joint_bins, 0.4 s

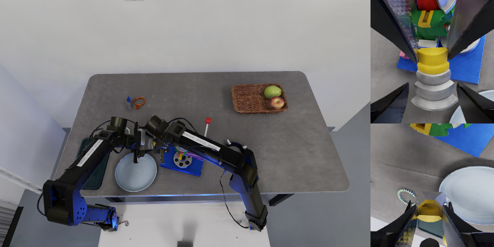R joints 57 114 109 -55 6 140, 291 104 186, 33 36 -87, -93 -1 -36, 27. L joints -12 80 58 -38 34 75, 301 138 155, 25 -64 -72, -95 -1 -32, 53. Camera -121 -34 986, 53 2 -85, -1 -100 -3

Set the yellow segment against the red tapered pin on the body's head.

128 128 128 128 128 128 0 128 128 128 128 128 129 0
